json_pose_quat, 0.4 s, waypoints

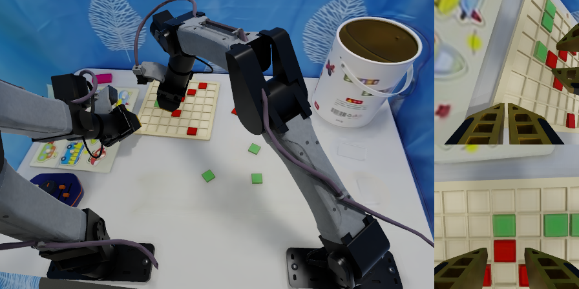R 412 153 25, 3 39 -92, 99 -11 -1, 38. L 328 232 20, 58 -33 -74, 20 -83 52, 2. Camera -79 -21 555, 55 5 -84, 4 -100 -4
{"right": {"position": [0.412, 0.153, 0.025], "rotation": [0.137, -0.731, -0.653, -0.146], "gripper": 0.038}, "left": {"position": [0.328, 0.232, 0.020], "rotation": [0.233, 0.916, 0.177, 0.273], "gripper": 0.002}}

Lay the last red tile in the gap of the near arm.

{"right": {"position": [0.416, 0.143, 0.080], "rotation": [0.123, -0.731, -0.645, -0.186], "gripper": 0.039}, "left": {"position": [0.329, 0.234, 0.025], "rotation": [0.229, 0.915, 0.173, 0.282]}}
